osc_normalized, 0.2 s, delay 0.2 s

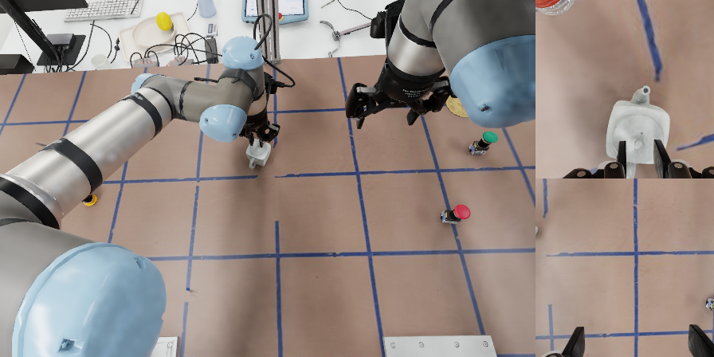R 489 -208 356, 7 -5 -100, -1 -100 5, 88. L 615 47 104, 0 0 -100, -29 -96 0, 26. Camera 179 -16 810, 41 4 -91, -1 -100 -5

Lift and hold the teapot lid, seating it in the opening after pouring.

[0.000, 0.000, 0.000, 0.000, 0.000, 0.000, -1.00, -0.003, 0.000, -0.005, 0.000, 0.000, 0.000, 0.40]
